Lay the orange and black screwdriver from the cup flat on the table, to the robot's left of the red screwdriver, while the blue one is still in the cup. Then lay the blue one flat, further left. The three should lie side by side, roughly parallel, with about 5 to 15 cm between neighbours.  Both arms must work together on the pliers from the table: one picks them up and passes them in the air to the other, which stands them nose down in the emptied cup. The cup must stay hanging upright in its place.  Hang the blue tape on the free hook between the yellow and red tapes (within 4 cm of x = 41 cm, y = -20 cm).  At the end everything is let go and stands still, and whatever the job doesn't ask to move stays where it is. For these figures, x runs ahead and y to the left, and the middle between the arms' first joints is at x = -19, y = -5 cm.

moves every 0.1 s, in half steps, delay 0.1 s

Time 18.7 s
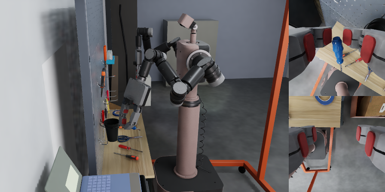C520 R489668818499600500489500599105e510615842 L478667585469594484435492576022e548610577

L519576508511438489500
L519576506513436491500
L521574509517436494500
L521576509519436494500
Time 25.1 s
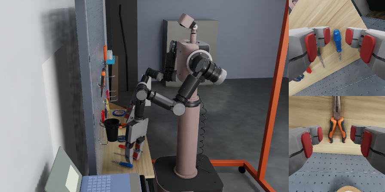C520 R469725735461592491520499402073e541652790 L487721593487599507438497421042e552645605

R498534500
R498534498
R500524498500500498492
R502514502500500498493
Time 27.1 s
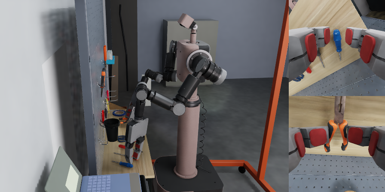C520 R469726735462592491519499402009e541652791 L487721593487599507438497421042e552645605

R498478498
R498494498
hold
hold
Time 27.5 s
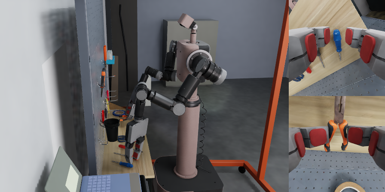C520 R469722735462592491519498402009e540651790 L487721593487599507438497421042e552646605

R509494491496490502496 L499496506500510504500
R516490484490480501496 L498490514501520510500
R525482475482468502496 L499484526504536521500
R532474466475460505496 L500480536505548527500
R530468463473456507496 L501476542503552529500
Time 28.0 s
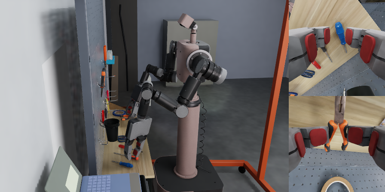C520 R473718729463589474538489408009e542656798 L486718598477596513423490437042e557650605

R528466463473454509496 L503474545502554530500
R520460464472454513496 L503472545500554534500
R516456466472456515496e511512564 L503472543498554534500
R514454465472456517496e507506559 L503472547496556534507
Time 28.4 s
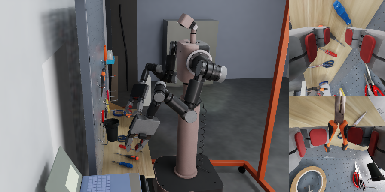C520 R478709720472577443570476433009e544661814 L486712608462589527409469474042e569655602

R513452461472458519496 L503472547496554534507
R510454463472460519496 L503474547496552534507
R513452461469460521496 L500472548494552536506
R512452463469460521496 L500472550494552538507
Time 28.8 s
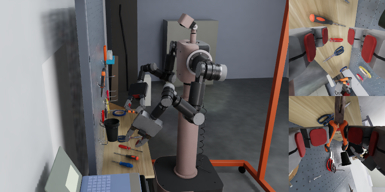C520 R482698710485558420591477467009e542660826 L486705619454578542418444513054e578657599

R514454463471462521496 L500472550494552538506
R510450465471466523496 L500472550493550539507e510502499
R516452464471466521496 L498470554493550539505e502500502
R507460473478476514496 L498470552493546539507
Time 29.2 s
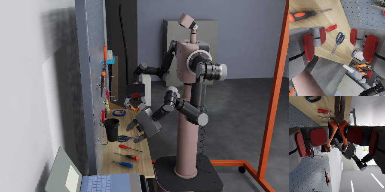C520 R486688702503537407600490500009e534654831 L486699630452566558451426545065e582657596

R504472480485484508496 L500470554493548543506
R501486490491492505496 L500470554493548543507
L501468557493546543506
L502468555493546543507
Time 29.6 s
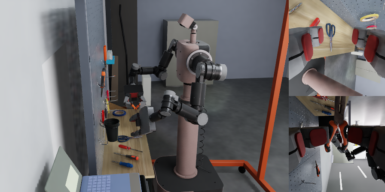C520 R487683698511528405599497511009e528650826 L486692643456554572498420559076e580656595

L502468555495546544505
L502466555495544546507
L502468555495544546505
L503468557494546548507
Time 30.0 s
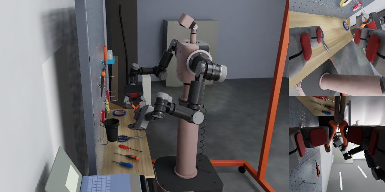C520 R487683698511528405599497510009e528650826 L486685655466544583546431555087e573653593

L503466557494544548505
L502466555494544548500
L501466557494544548500
L499464556496544548500
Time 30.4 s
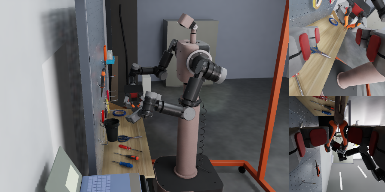C520 R487683698511528405599497511009e528650826 L487678667482538590584458535093e561646593

L499464556496544548500
L498466552495540544500
L498468548495538542500
L498476534497528530500
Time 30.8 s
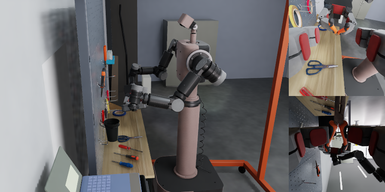C520 R487683698511528405599497511009e528650826 L487671679498537593600493505093e547635597

L497482524498518518500
L499492512499508510500
hold
hold
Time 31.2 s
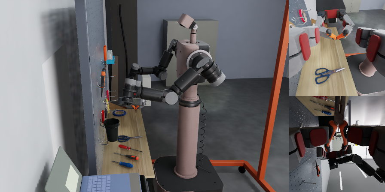C520 R487683698511528405599497511009e528650826 L487668683504539592600506493093e540628600

hold
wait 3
L500508514500498500500
L501516528500496498500
L502518530
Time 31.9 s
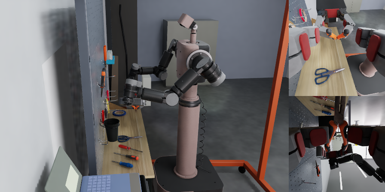C520 R487683698511528405599497511009e528650826 L487669685503539592600505494093e541630600

L503518529502498500500
L501512524502498500496
L502510520
L501506510500500500482
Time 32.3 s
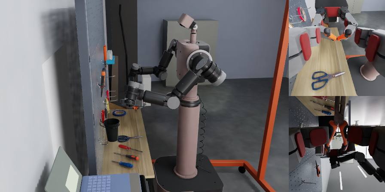C520 R487683698511528405599497511009e528650826 L487672691502538592600505496088e544635603

L502502504500500500482
L500502504500500500477
L499502506500500500483
L501504508500500500478
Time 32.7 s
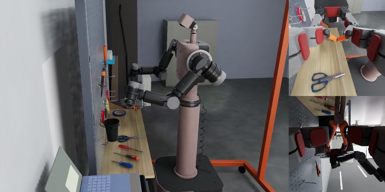C520 R487683698511527404599496511009e528650825 L487673692502538592600505496052e544636604

L501506510500500500488
L499502506500500500462
L500500502500500500462
L500500502500500500462
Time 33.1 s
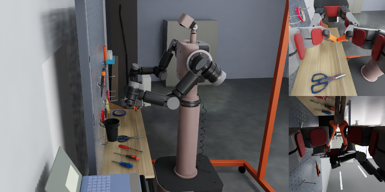C520 R487683698511527404599496510009e528650825 L487673693502538592600505496045e544637605

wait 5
R502498504500500500516
R499498508500500500516
R499498512500500500537
R498496514500500500521
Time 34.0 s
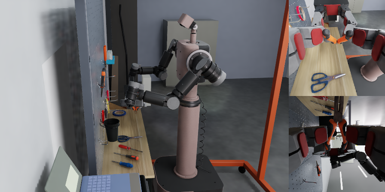C520 R486683700511528405599496510029e528650826 L487674693502539592600505496046e544637605

R498494516500500500526
R498494520502500502519
R495488528502500502507
R496482536
